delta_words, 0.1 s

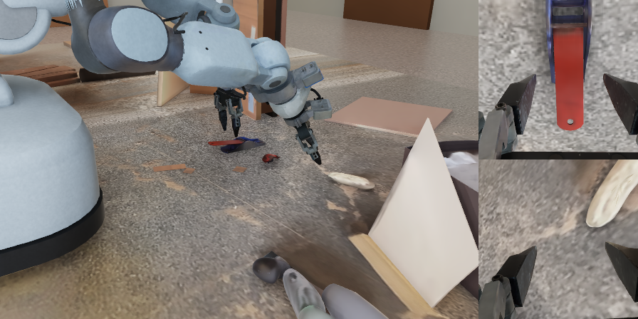R 191 440 1047, 45 83 33, 12 31 -94, 64. L -23 448 1227, 7 100 5, 53 1 -85, 61. Camera 507, 0 40 92, 100 0 0

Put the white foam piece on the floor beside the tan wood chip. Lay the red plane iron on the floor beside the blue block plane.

R right 31 up 2 near 18 tipnear 1 cw 10 tipleft 8 open 1 L left 7 up 8 near 7 tipnear 1 tipleft 1 open 1
